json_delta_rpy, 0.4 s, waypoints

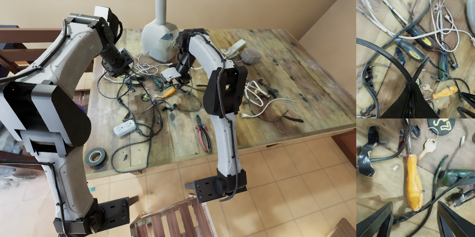R 486 -127 71, 1 29 -96, 87 47 15, 58. L 518 87 143, 37 -15 -92, 41 -86 31, 5. Camera 49 1 566, 43 -19 -88, -21 -97 11

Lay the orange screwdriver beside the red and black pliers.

{"right": {"position": {"x": -3.1, "y": 4.4, "z": -1.3}, "rotation": {"roll": 0.8, "pitch": 0.8, "yaw": 0.3}, "grip": 0.58}, "left": {"position": {"x": 0.1, "y": 0.1, "z": 0.0}, "rotation": {"roll": 0.0, "pitch": -0.1, "yaw": 0.0}, "grip": 0.00}}
